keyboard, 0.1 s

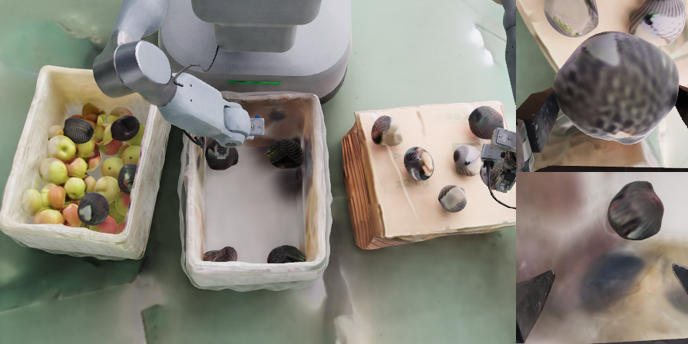R -78 1678 722, -14 94 32, 1 33 -94, 99. L 632 1554 564, 0 100 9, 29 -9 95, 83. Camera 1924, 2 94 34, 100 -2 0

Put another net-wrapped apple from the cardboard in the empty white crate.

R> r2 L> a1 x41
